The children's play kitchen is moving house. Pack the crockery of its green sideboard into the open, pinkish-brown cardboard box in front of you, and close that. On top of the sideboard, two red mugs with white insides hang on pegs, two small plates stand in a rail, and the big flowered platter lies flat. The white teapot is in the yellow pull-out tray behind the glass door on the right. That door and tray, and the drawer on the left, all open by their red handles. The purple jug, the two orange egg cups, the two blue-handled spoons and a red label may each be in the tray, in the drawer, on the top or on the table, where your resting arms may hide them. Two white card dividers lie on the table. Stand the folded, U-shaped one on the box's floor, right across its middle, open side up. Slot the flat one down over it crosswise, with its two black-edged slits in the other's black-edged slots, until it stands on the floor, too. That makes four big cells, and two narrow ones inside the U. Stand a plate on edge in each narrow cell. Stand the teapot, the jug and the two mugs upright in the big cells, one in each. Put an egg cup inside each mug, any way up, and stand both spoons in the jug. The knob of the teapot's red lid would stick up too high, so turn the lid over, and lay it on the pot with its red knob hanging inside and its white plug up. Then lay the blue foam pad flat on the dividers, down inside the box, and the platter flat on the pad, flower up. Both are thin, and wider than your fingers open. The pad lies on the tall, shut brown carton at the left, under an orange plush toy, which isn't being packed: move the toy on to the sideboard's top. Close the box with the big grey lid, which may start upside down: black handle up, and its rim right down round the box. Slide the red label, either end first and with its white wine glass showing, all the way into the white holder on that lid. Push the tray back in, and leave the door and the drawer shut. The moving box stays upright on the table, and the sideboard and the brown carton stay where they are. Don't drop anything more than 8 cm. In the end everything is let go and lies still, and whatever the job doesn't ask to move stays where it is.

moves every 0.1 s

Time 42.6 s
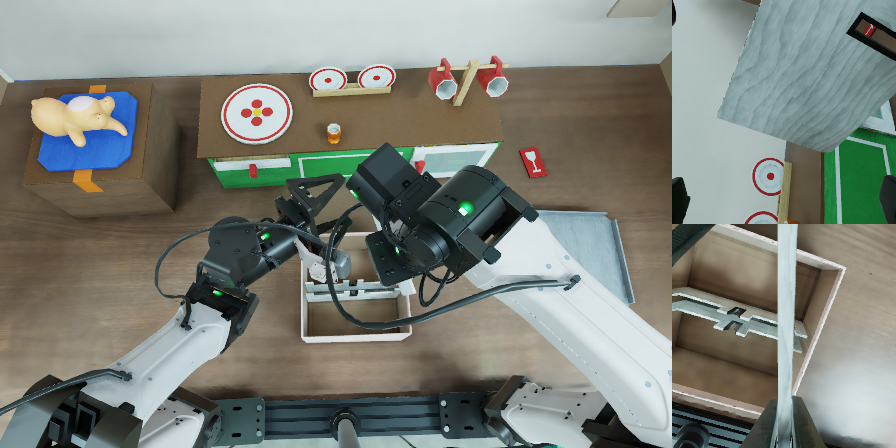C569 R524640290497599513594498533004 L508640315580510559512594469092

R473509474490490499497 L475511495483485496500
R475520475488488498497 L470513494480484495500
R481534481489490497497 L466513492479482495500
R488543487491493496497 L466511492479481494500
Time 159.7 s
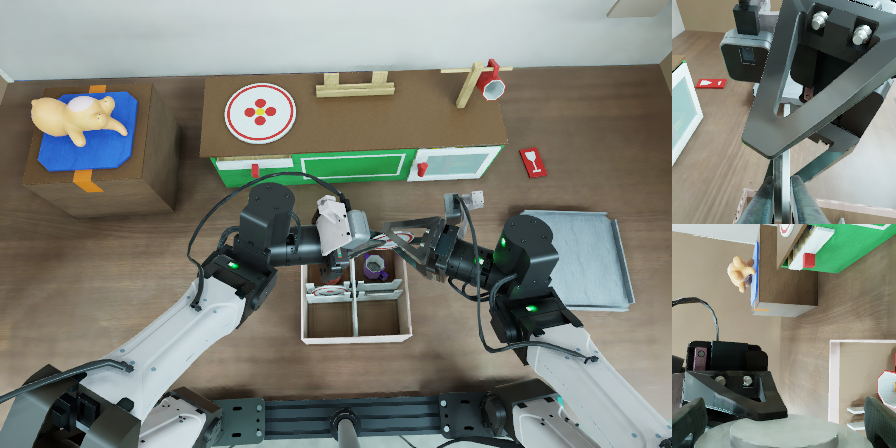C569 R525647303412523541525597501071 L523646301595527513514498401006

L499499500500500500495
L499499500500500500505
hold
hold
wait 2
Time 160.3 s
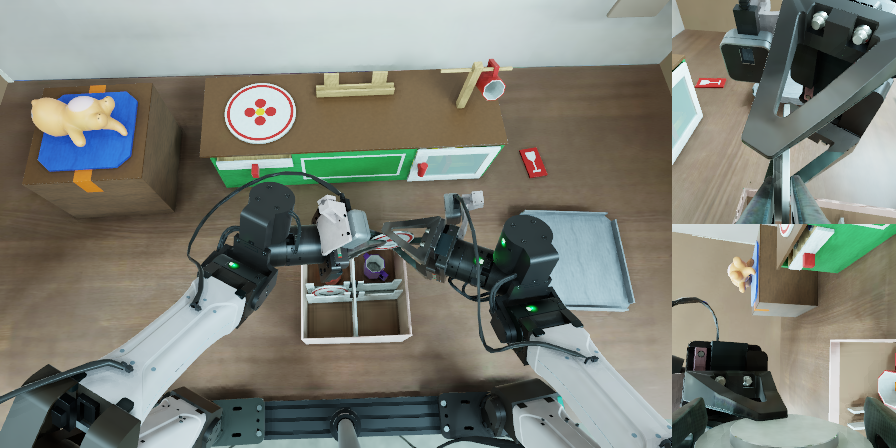C569 R525647303412523541525597500071 L523646301595527513514498401006

R499500500501499500514
R499500500501499500514
R500500500500499500508
hold
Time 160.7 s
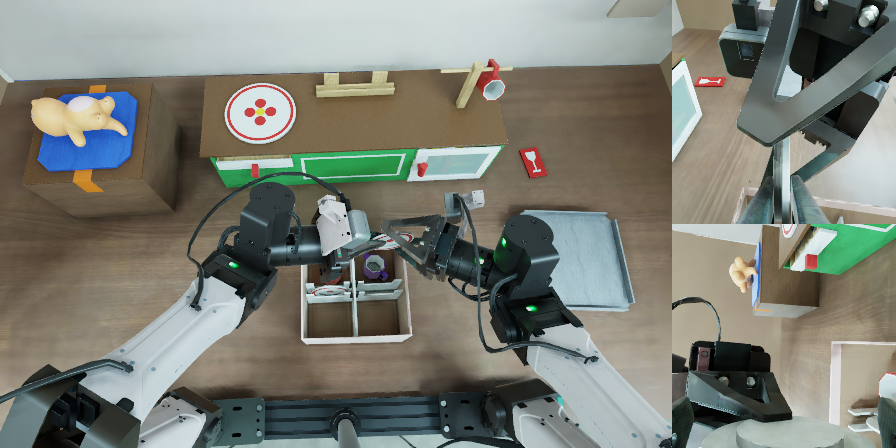C569 R525646303412522542525597502084 L523646301595528513514497401006

hold
hold
R513498494499500499500 L501499498500501506500
R526495488 L502500496500501512500
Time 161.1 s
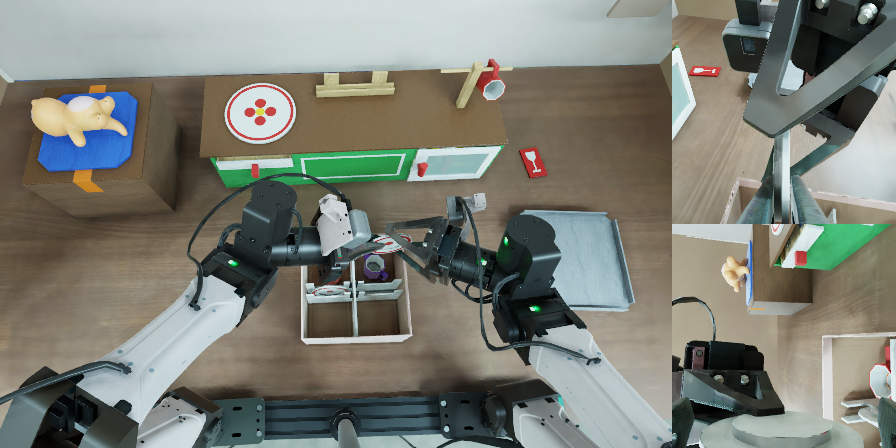C569 R528648302413526541526596496084 L523648299594533511514492401006

R526487488505499499500 L502495498504501512500
R524482488510496492500 L504493499508502515500
R524483489510495484500 L503496498506502519500
R526477494516494478500 L504497498507503522500
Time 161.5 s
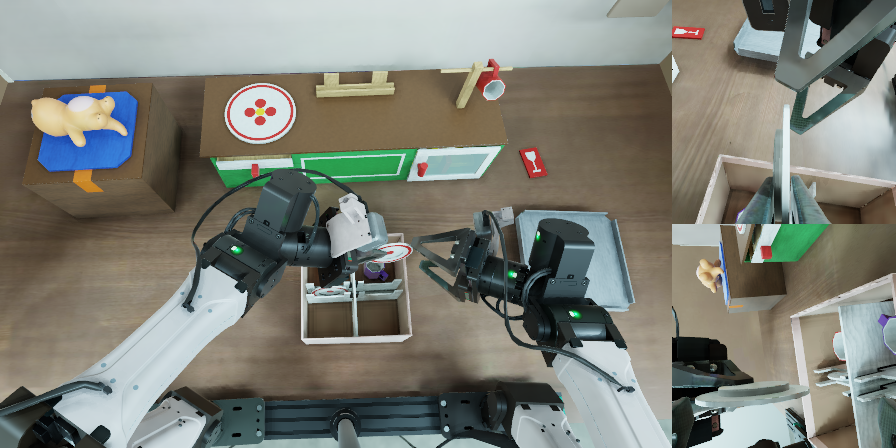C569 R538649296416537539534593485084 L523647296586551506512491401006

R528474500522493474500 L504498500508503523500
R531479502523492472500 L504501501507503525500
R536486505521493469500 L503507502505502526500
R540491505519494468500 L502511503504502527500
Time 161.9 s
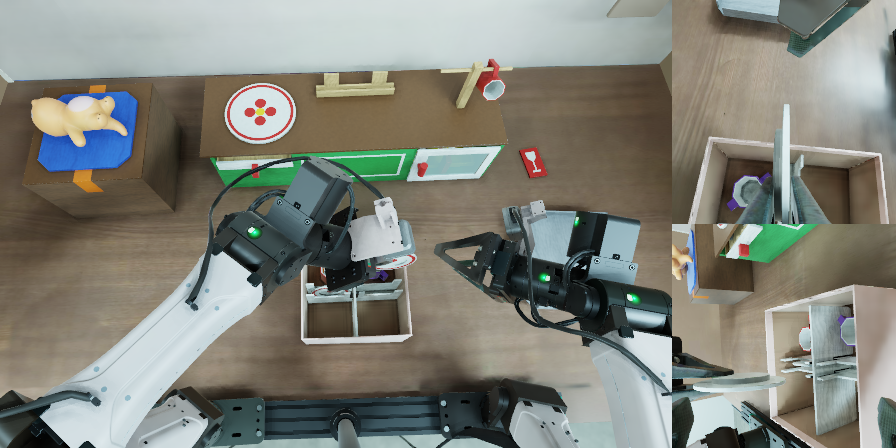C569 R547643293425553539556583495084 L524645292570571503509495401006

R543492505517494467500 L501511503504501527500
R546493504514494467500 L501511503503501527500
R547494504512494467500 L501511503503501527500
R549495503510494467500 L501512504503501528500
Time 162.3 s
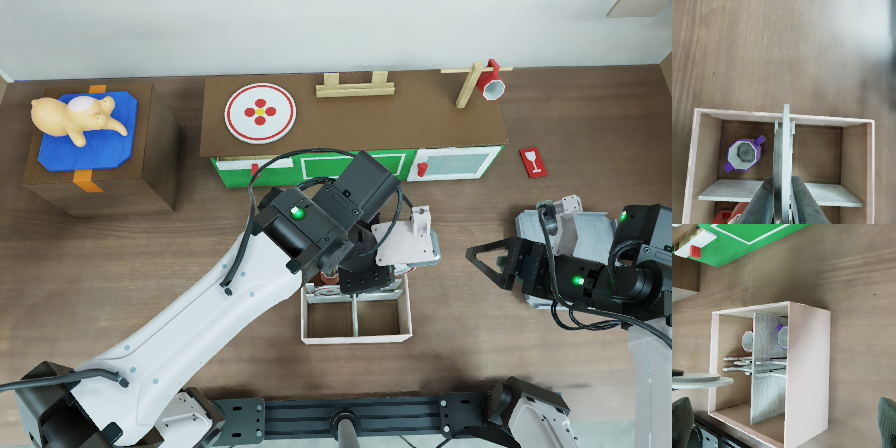C569 R561641292441569542577563504084 L524645289547588500507496400006

R549495501509494467500 L500512504502501528500
R550495500507495467500 L500513505502501528500
R548495498506495468500 L499513506502501526500
R535496499504496476500 L500512508503500519500
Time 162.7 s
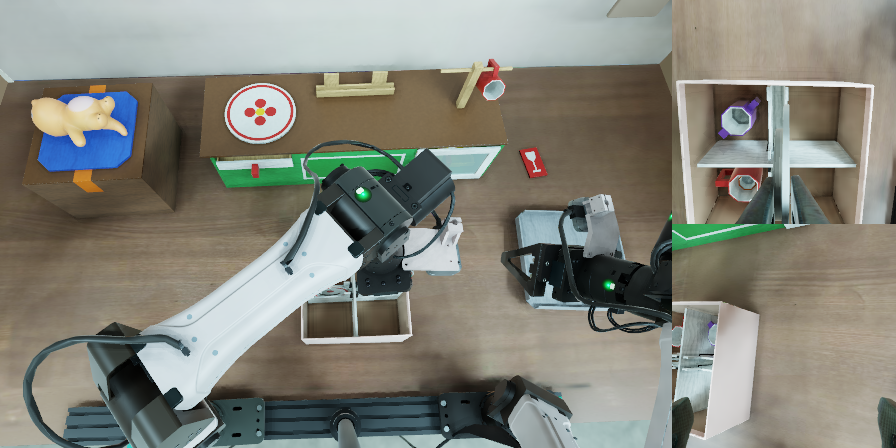C569 R574640292462580546592537510084 L524646288521598498503497400006

R531496498503497479500 L499512508503499517500
R529495498502498480500 L497512506501499518500
R529493498502498481500 L498513504501499518500
R523493499502499485500 L500514505501499514500
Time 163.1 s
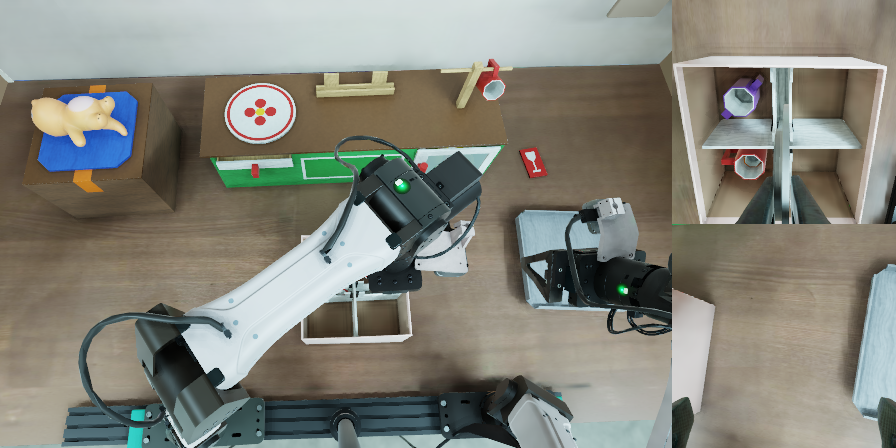C569 R582640291475585547597521513084 L524647289506600498503498400006

R520493499502499486500 L500516505501499509500
R518493500502499488500 L500517505501499505500
R517491501503500488500 L499518503501499504500
R516490501503500489500 L498521502500499505500
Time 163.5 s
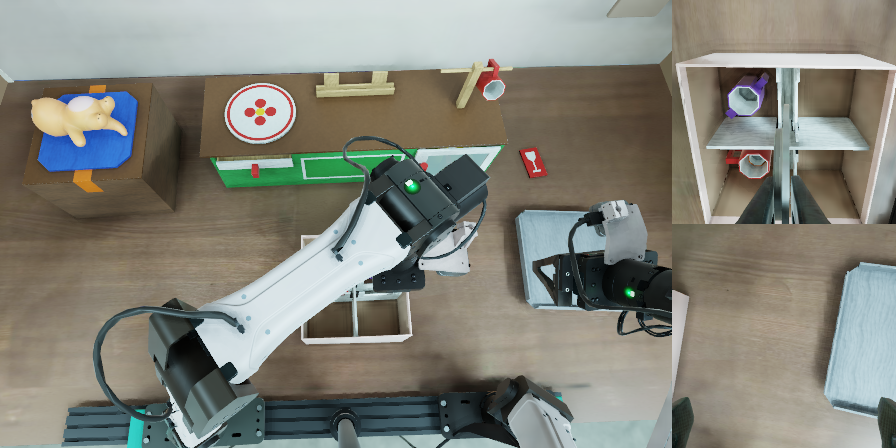C569 R586640290483587546598512514084 L524649290504600500503500400006

R515490501503500489500 L496521500499499505500
R515490501503500489500 L497520500499499505500
R515490501503501489500 L497520499499499505500
R512490501503501491500 L497518499499499504500
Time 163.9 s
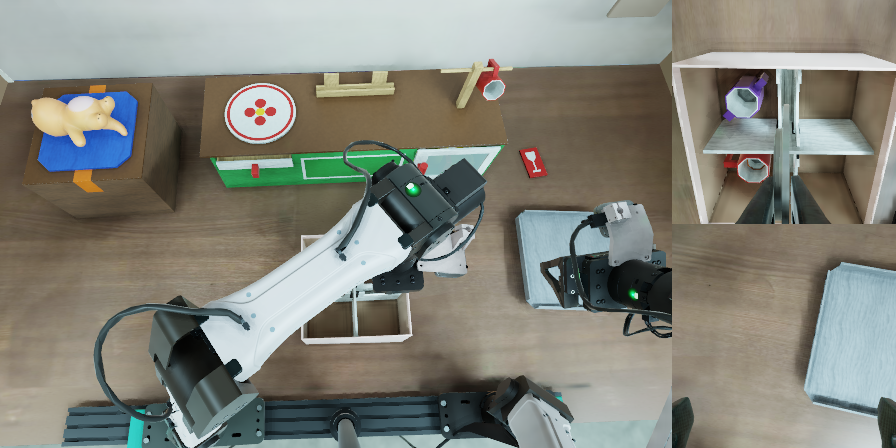C569 R589640290489588547599505515084 L524651290503600500503499400006

R509490501503501494500 L496516499499499504500
R506491501503501495500 L496513499499499504500
R505491502503501496500 L497512499500499504500
R504491502502501496500 L497511500500499504500
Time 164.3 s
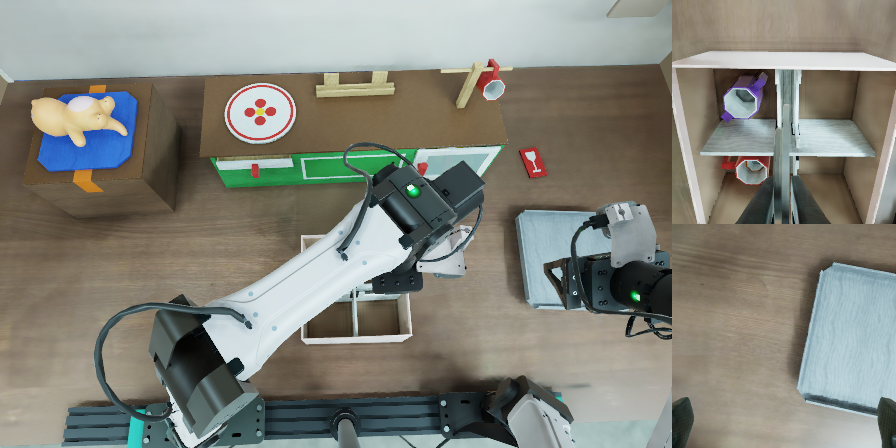C569 R590640290491588547599503515084 L524653290502600499503499400006

R504492502502501497500 L497511500500499504500
R503493502502501497500 L497509499499500503500
R502495501 L499508499
R501497501 L500506500
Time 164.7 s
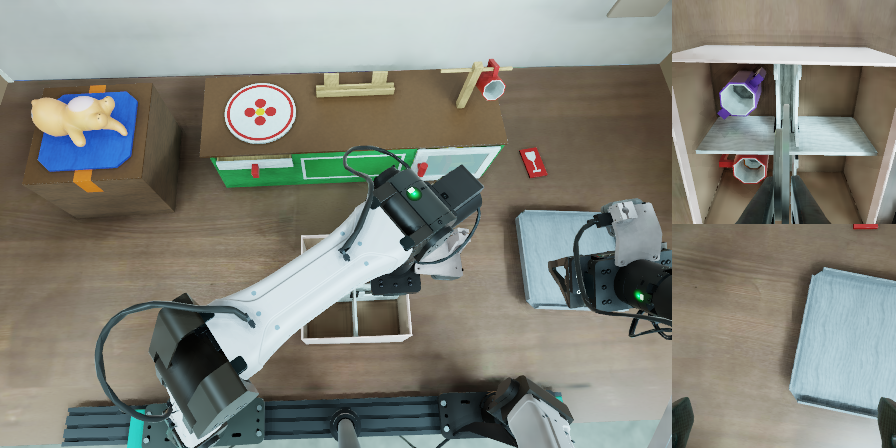C569 R591638290493587549599500515084 L523654290500600499504499400006

L501504500
L500504500
L500503500
hold
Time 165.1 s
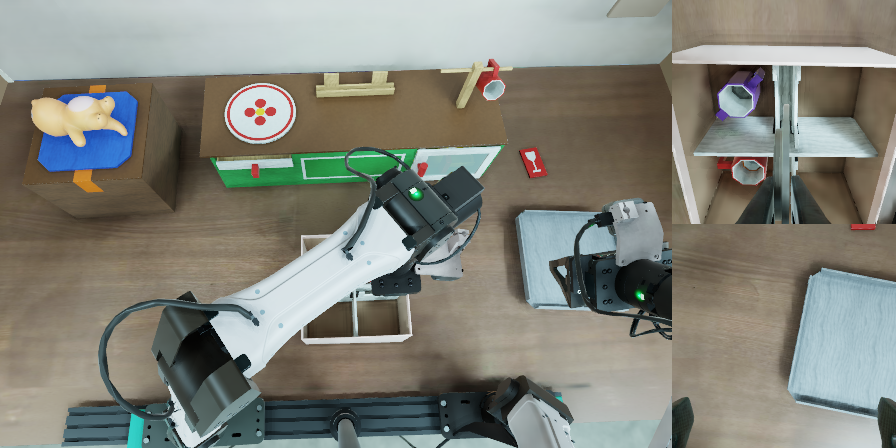C569 R591638290494587549599499514084 L523655290500600499503499400006

hold
hold
L501508499
L502516499500501500500
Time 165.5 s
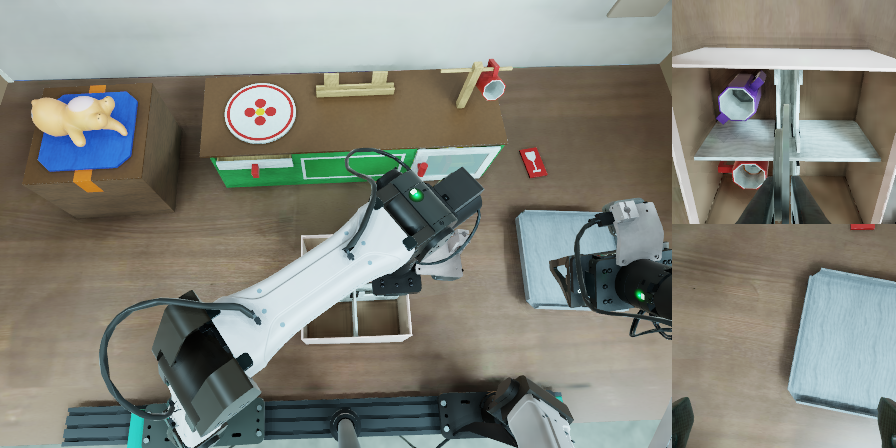C569 R591638290494587549599499514084 L524657290500600499503499400006

L500524497
L499527496
L497529497
L498529498
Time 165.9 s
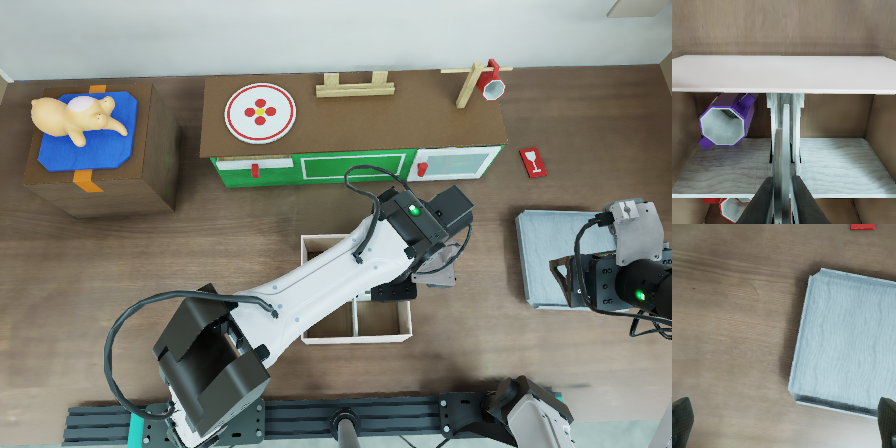C569 R591638290494587549599499514084 L524668289500600499503499400006

L498517498
L498515498
L499516500
L499518499
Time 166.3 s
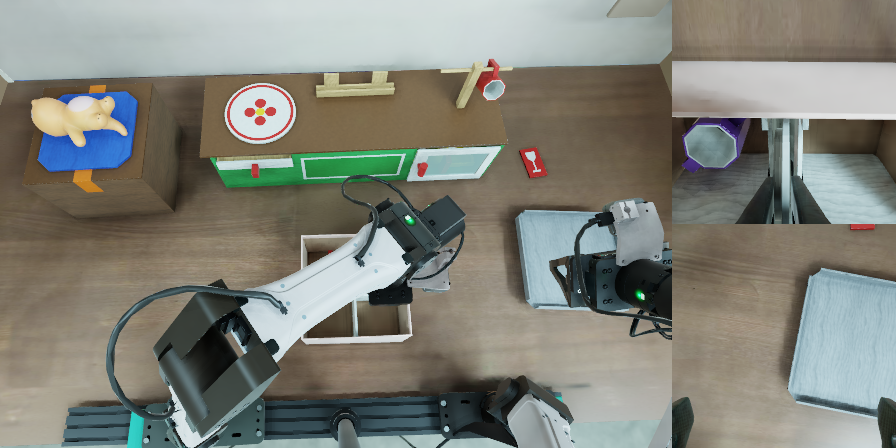C569 R591638290494587549599499514084 L524674289500600499503499400006

L498512499
L499510499
L500509500
L500509500
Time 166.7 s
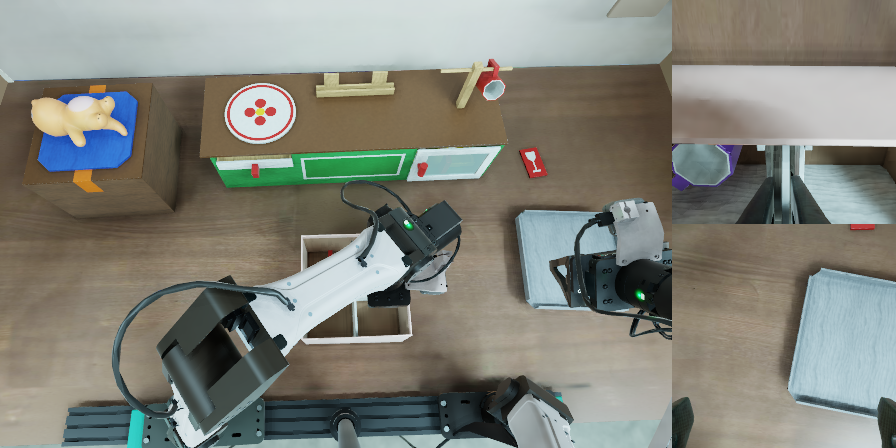C569 R591638290494587549599499514084 L524678289500600499503499400006

L499510499
L500509500
L500508500
L500508500
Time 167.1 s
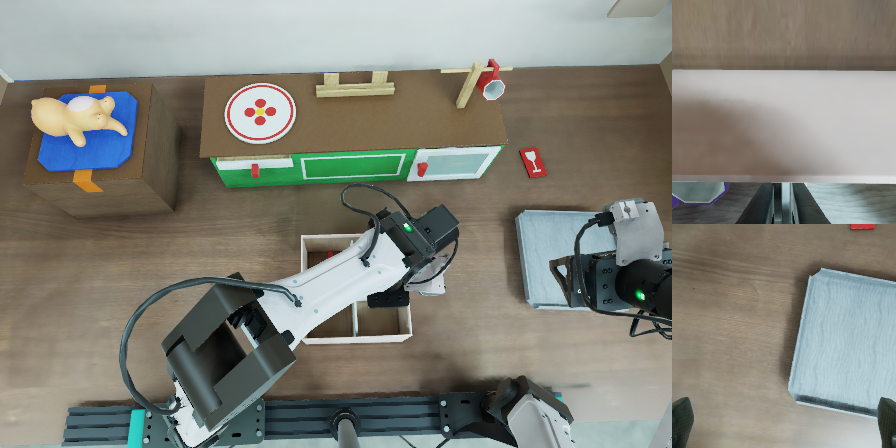C569 R591638290494587549599499514084 L524681289500600499503499400006

L499505500
L499503499
hold
hold
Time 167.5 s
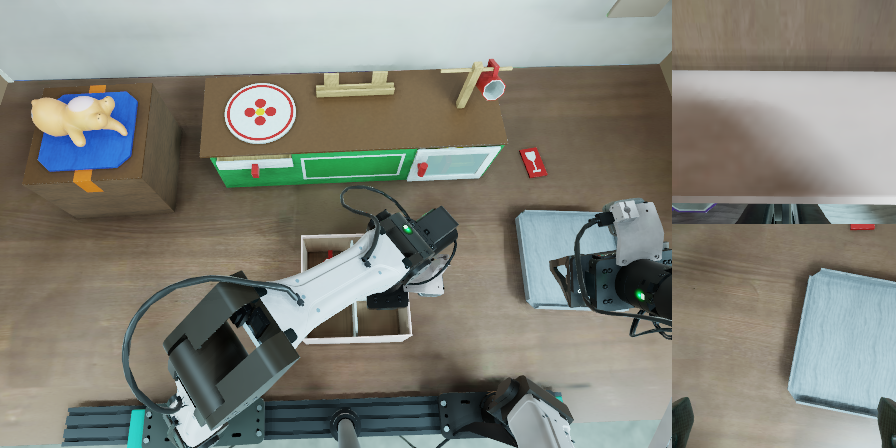C569 R591638290494587549599499514084 L524682289499600499503499400006

hold
hold
L500500500500501500514
L500500500500501500514
L500499500500501500508
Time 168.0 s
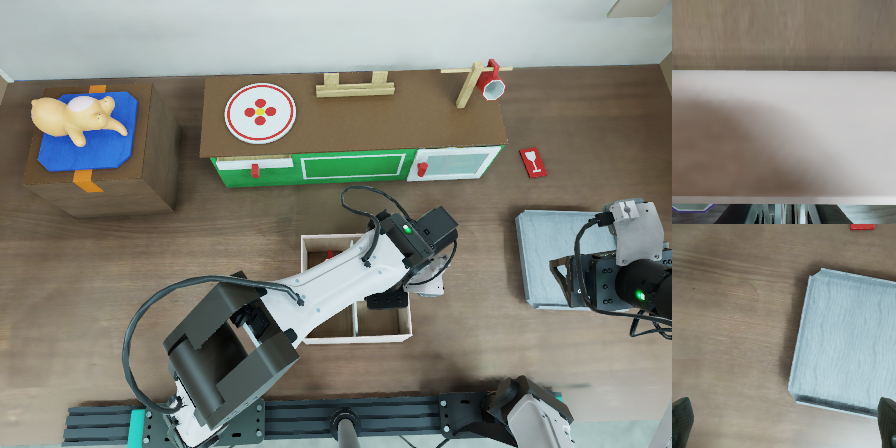C569 R591638290494587549599499514084 L524682289499600499503499400019

hold
hold
hold
R490506510499500500495 L501491501502500498500
R480511520499501501495 L501482501504500496500
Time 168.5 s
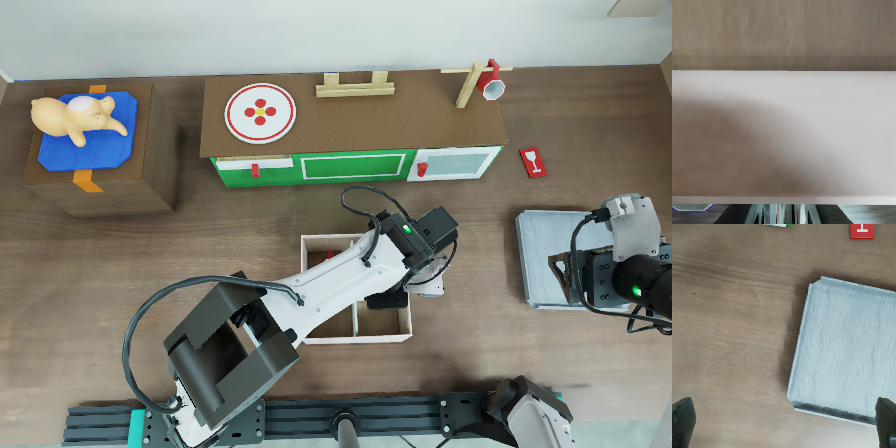C569 R589637293494586551599497517081 L524682289499600498503498400019

R479515517497503502500 L501478501504500495500
R479524514494506503491 L502469501504500495500
R478527516493508502495 L503462502504500495500
R477528518493508502495 L505458503504500495500
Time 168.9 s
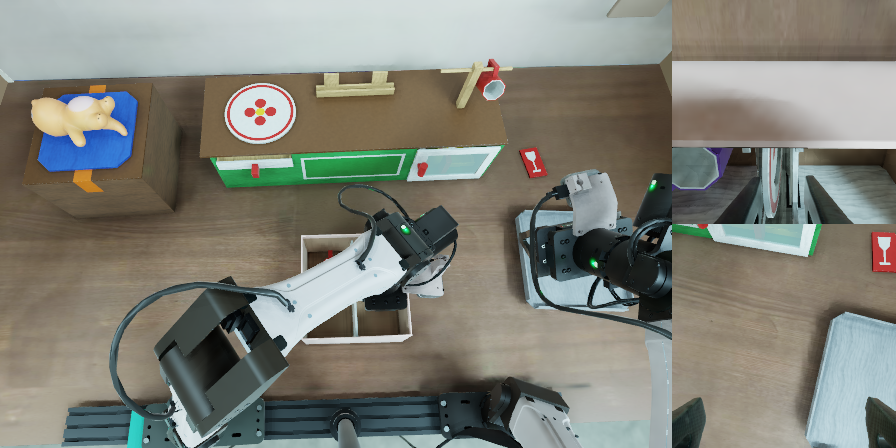C569 R580639302492585552598497519072 L523679288499600499502499400019

R478528518492509502491 L505456507506495492500
R478528519493509501495 L502457508507490490500
R478528519493509500500 L498459507507486490500
R479528519493509499491 L491463506506483490500
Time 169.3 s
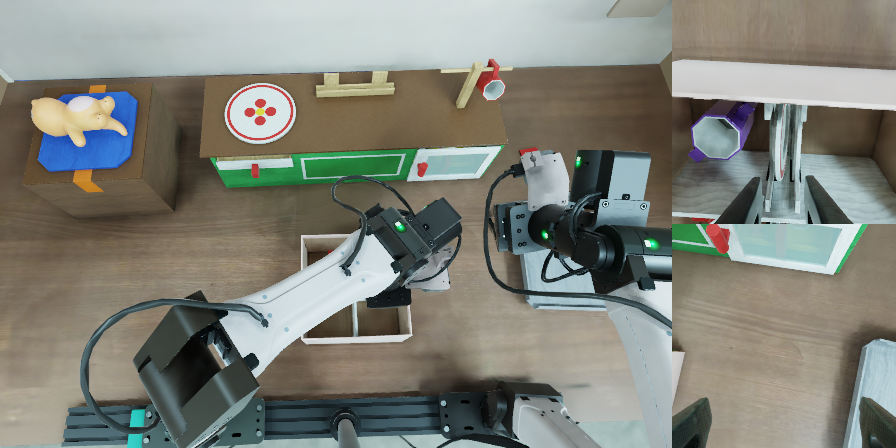C569 R570645312491586550599500517064 L524670289506600503508503400019

R480527519494509499490 L483468504506481491500
R480525520495508499494 L476473502505480492500
R480522522496508498492 L472475504505480492500
R480520524496508498495 L468476504505479491500
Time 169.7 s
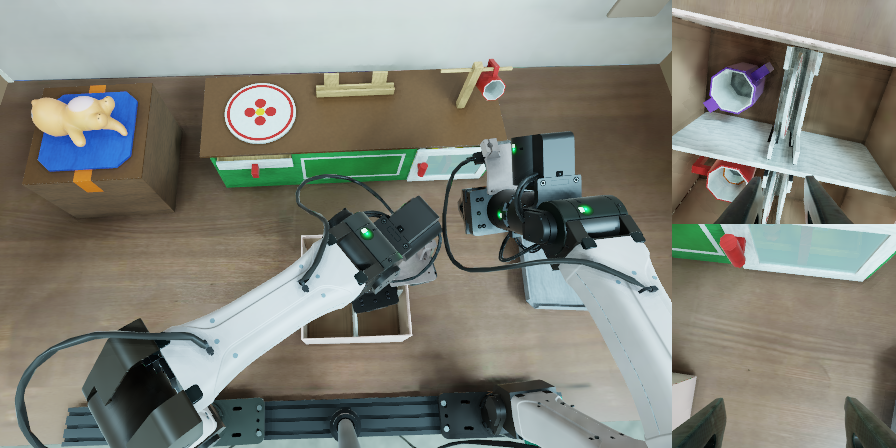C569 R561653320493588546599501514052 L516664288511599508525506403019

R480516526498507498500 L466477504505480491500
R480515527499507498490 L463477503505480491500
R480516528499506498495 L460478502505480491500
R481517527499506498494 L459479502505481491500
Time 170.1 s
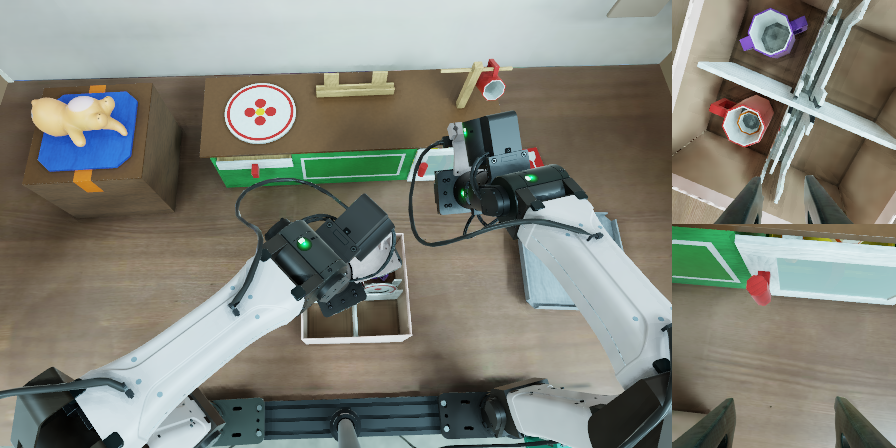C569 R552658329495589545599501511043 L504659288515598515542507410019

R484520526499506498492 L459480502505482492500
R486523525499506498495 L459481501505483492500
R488525525498506498500 L457483500504483492500
R493519516498505498500 L468486499503487494500
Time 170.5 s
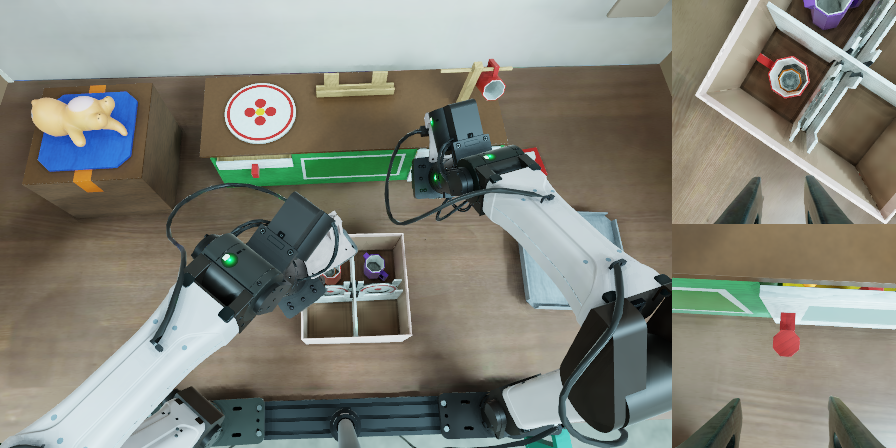C569 R546666338496590544600501507037 L490654290518596524558509419019

R499516517500504498500 L469487497502488494500
R502515522503503498500 L466489495502488493500
R504518527504502499500 L459487495502486493500
R506517517501502498500 L471488495502491494500
